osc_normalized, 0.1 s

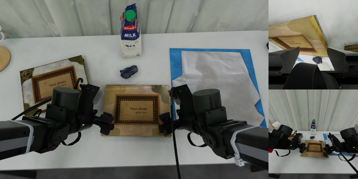R 379 -100 59, 45 44 -78, -40 88 27, 65. L 373 110 60, 44 -43 -79, 38 88 -27, 65. Camera 152 -5 702, 44 3 -90, 3 -100 -2

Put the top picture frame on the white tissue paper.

[0.007, -0.004, -0.045, 0.000, 0.000, 0.000, -0.55, 0.012, 0.000, -0.040, -0.006, -0.004, 0.000, -0.56]
